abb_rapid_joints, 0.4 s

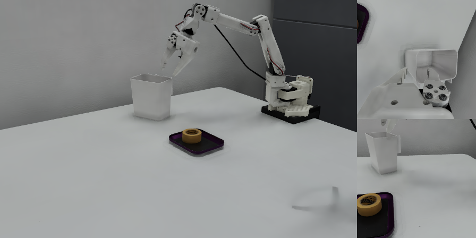R joints 29 23 -41 83 -32, 257 -146 131, 35 -20 -91, 39 -86 34, 31. Camera 738 603 340, -52 -77 -35, -83 56 0
MoveAbsJ [28.5,22.7,-41.1,82.9,-32.0], vmax, fine, tool0;
g_MoveTo 30.7;

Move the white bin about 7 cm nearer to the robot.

MoveAbsJ [29.7,28.9,-50.4,87.2,-32.3], vmax, fine, tool0;
g_MoveTo 30.2;
